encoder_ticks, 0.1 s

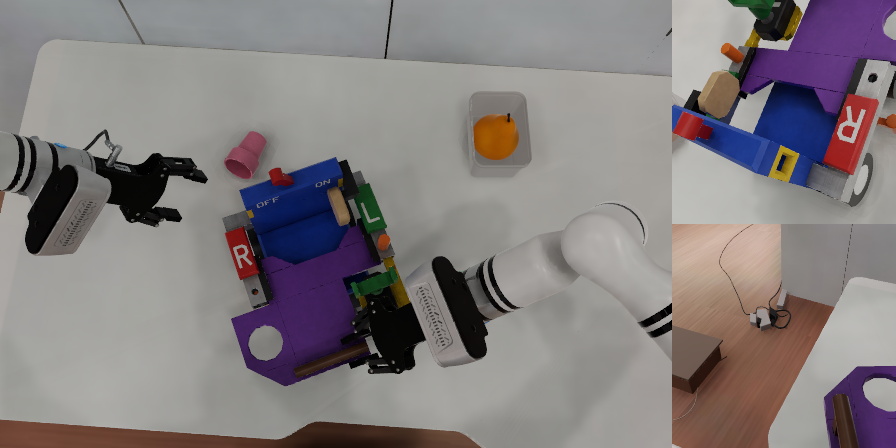R joints 38 98 -115 -76 -87 -78 98, 247 -7 143, -24 67 -70, 93 36 2, 25. L joints -46 -81 105 34 78 81 -28, 430 216 165, 14 -61 -78, -62 57 -55, 60. Camera 160 18 920, 30 1 -95, 2 -100 0
2485,3168,742,1183,1055,1162,3165,25,1529,1129,3239,2439,2937,2967,1728,60

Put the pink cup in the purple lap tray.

2489,3113,779,1172,1096,1115,3164,26,1495,1085,3260,2355,2967,2869,1513,61
